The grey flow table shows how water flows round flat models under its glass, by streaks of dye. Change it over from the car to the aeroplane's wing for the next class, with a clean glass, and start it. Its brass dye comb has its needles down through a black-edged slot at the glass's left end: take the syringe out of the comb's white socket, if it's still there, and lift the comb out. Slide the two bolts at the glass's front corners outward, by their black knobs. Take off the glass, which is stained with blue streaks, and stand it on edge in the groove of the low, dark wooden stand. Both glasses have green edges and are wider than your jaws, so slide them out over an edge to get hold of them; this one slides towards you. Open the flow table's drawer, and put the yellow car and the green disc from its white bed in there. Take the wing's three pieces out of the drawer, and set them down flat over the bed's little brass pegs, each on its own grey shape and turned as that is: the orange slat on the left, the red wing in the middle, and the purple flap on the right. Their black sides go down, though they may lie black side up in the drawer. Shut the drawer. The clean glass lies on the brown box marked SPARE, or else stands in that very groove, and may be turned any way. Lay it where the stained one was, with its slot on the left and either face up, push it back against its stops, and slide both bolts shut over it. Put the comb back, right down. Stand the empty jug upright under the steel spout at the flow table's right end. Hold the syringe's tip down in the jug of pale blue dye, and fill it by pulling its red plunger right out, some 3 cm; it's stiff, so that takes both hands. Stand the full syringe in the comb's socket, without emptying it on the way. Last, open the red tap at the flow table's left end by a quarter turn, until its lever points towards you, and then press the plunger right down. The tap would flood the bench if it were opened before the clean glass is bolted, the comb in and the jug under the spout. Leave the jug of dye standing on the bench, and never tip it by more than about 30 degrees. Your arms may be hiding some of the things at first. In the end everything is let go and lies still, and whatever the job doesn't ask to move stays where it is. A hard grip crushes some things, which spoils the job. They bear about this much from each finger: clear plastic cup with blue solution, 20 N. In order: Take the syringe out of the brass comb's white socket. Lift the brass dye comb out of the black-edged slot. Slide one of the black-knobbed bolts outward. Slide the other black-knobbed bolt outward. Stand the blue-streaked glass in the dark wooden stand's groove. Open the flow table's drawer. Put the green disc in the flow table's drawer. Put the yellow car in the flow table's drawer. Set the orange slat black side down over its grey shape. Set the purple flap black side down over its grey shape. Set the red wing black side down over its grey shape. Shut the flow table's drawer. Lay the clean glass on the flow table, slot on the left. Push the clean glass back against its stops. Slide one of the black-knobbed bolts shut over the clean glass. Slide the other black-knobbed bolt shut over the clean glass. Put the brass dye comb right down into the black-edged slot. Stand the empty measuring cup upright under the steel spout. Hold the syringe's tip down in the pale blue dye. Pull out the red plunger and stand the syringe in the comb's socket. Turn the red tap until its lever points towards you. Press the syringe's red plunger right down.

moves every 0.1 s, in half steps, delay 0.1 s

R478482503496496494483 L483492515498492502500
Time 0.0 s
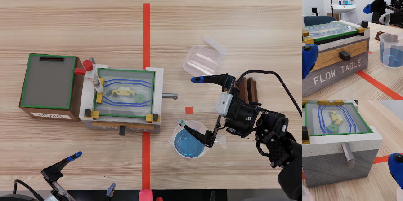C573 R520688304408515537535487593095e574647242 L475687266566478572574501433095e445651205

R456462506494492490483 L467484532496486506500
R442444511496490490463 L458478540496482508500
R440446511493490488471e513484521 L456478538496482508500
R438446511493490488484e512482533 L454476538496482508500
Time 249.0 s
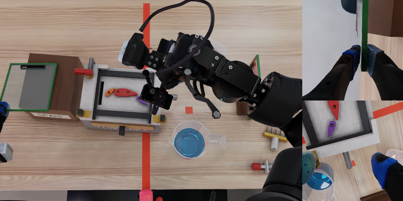C573 R504673310472594517533493594060e566629276 L421689303552524582499596473005e415637231

hold
hold
hold
R500492498498506506495 L500480500
R500486498495512514495 L500458500
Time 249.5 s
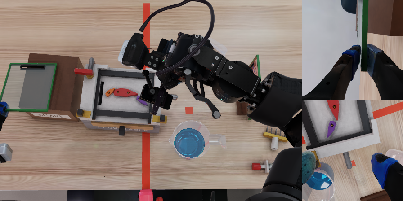C573 R504673310472594517533493594060e566629276 L421689303552524582499596473005e415637231

R500478500493520522490 L504450498
R504478500491526524493 L508448502506500500496
R504476500491526526491 L520456507510498494496
R504478500491526528494 L529464511512496491496e501496480
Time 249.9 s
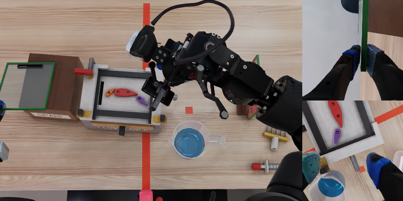C573 R503669310462591517544502590049e570629273 L421683302551527582500595469005e411629228

R506478500489526529492 L551464514515492485496e509510474
R508480500489526527494 L567460517519488479496
R508482500491524524492 L581460512521492475496
R506484500493522522495 L579460514521492477496
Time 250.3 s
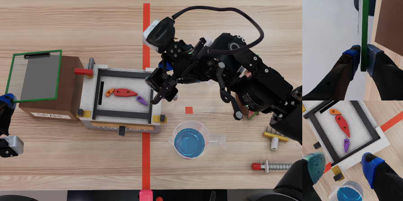C573 R503664310448583520557517580039e574630268 L428678305547518586508597475005e412629224

R506486500493518518500 L569458517519490479496e529540473
R506486500493516518500e503526474 L571458517519490477496e539550470
R504484500493518518500e499532472 L569454517523486475496
R502488496491518518500 L567456515521488477496
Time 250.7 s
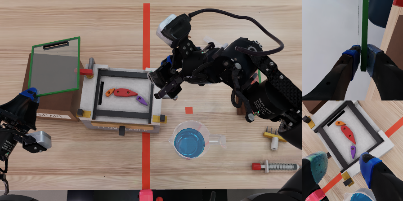C573 R504660310438575525565531570035e577633263 L443674307542504591523596485005e417637220

R498488494491516520495 L571450517523490477496
R500484498493518520495 L573448521525488475496e567562485
R504486502493518518500e491530474 L569448519525488475496e577564484
R502484500493516518500e485538473 L565446519525486475496
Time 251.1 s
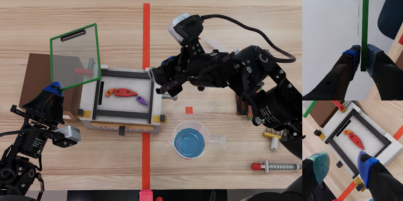C573 R504657310432567529568542560030e577636259 L457670310536491593535594496005e426646217

R496484500491518522500 L563444521525486475496
R496486496491516520500 L557446517523490477496
R496482500491520522500 L551452514519492481496e576536498
R496478502491522524500e475540471 L541454512519490483496e580532496
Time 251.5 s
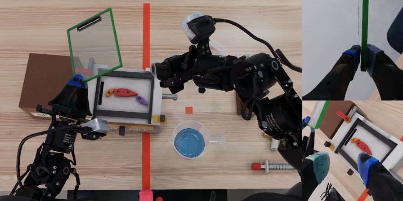C573 R504653311427559535568554549030e575641254 L468665312527479594546589506005e438654217

R494476504489524527500e462548470 L520460509515492485496
R488474503488526533500 L506470504512496491496
R484474503489526531500 L496476502510498498496
R484474507489526531500 L496478502510498498496e524504495
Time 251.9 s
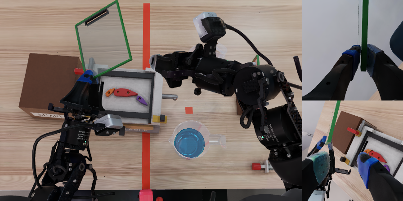C573 R504649312425550543565567536030e571647250 L473662313523475594551586511005e447657216

R478476507491522528500e437544483 L496478502510498498496e528506495
R474480509491522526500e425546486 L496480500508496498496
R472482507493516522500 L498486498
R478488503495510516500 L500490498
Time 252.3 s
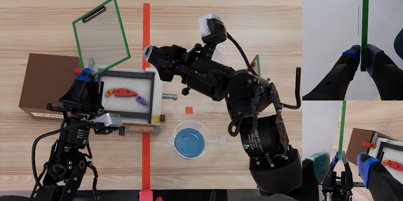C573 R500644314425539554556580520030e561654247 L472661314521472593551585514005e450658216

R484496509498506508500 L500494500
R482502509e452516500
R486502507e450516498 Le518502495
R484496507498502506500 Le518502495
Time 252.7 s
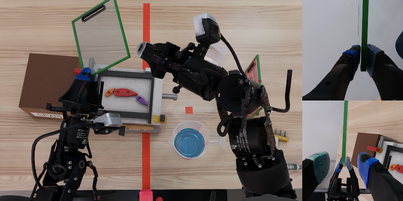C573 R498644316426537556554583517030e555657247 L472660314522471593551585515005e450658215

R486502507
R486506507
R486506509
R488504509e478504503
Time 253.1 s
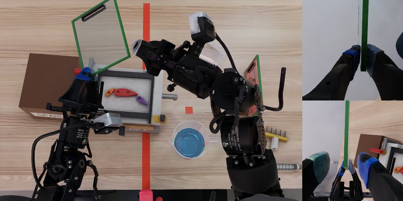C573 R495645317426536557552584515030e550658247 L472660314521471593551585515005e452658215

R492500504e480504501
R494498500
hold
hold
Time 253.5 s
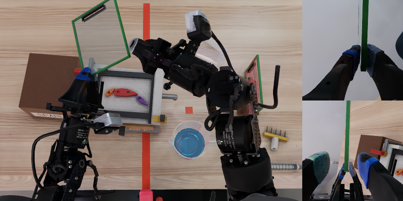C573 R494645318426536557552584516030e548659248 L472660314521471593551585515005e452658215

hold
R488506509498498502500
R477516515496496502500
R475516515
R477510511498498500500
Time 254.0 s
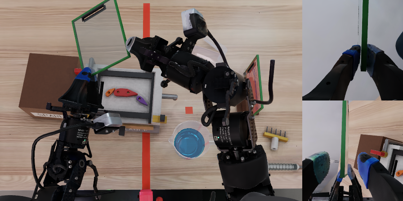C573 R492647320425536555551585515030e546659248 L472660314521471593551585515005e452658215

R479508511
R479506513
R481506511
R486500507
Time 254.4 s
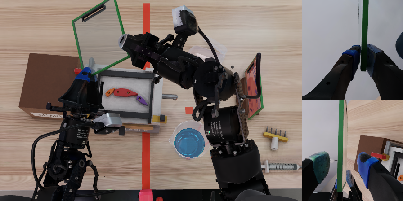C573 R489649322425537555551585514030e544659250 L472660314521471593551585515005e452658215

R488500505
R488502507e506496510
R484506507e509496512
R486506507
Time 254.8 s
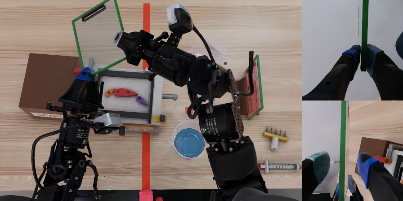C573 R486649323425536555551585514030e543658251 L472660314521471593551585515005e452658215

R492506506
R496502504500498500470
R498500500500498500470
R498498500500500500483
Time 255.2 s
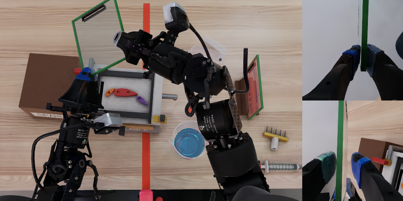C573 R485650325425537555552585514017e544658253 L472660314521471593551585515005e452658215

hold
hold
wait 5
L500500500500500500519
L500500500500500500519
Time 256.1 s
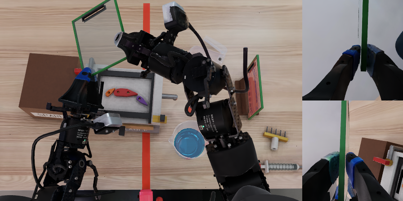C573 R485650324424537554551585514005e544658253 L472660314521471593551585515007e452658215

L502502500500502500515
R500496500 L502508502
R500496500 L500508502
R500496500 L498506500
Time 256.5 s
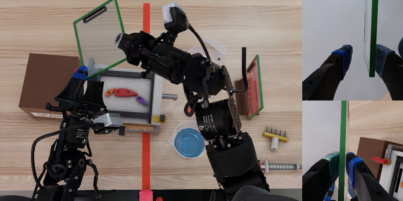C573 R485651324425538554552584513005e544658253 L472658314522468592551584517023e452658215

L500506500
L495512478
L490518458
L488522451496500500500
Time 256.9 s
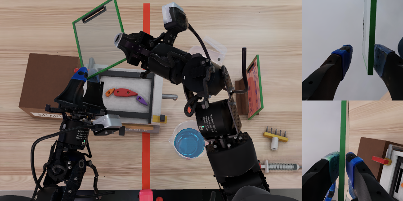C573 R485651324425537554552584514005e544658253 L472659312522468592552584517023e452658214

L488520457
L490512466494502496500e510486467
L493510472492504494500e513486471
L489506473487504487500
